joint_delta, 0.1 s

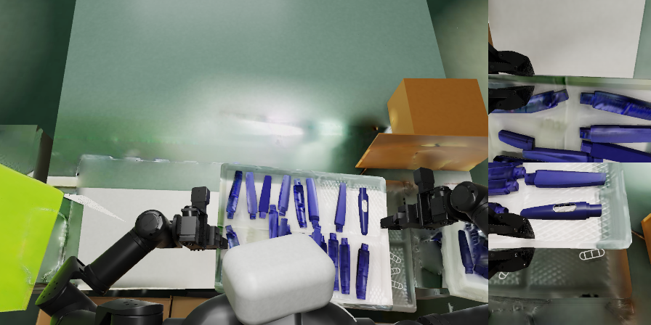R joints 93 -102 -70 -88 -118 58 -8, 332 -414 69, 2 26 -96, -7 -96 -26, 13. L joints -15 48 -39 -118 136 43 78, 265 115 69, -1 -27 -96, -1 -96 27, 14. Camera 42 48 1257, 40 -1 -92, 0 -100 1

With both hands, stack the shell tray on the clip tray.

R497499501553570523583487 L479441461506482470531486
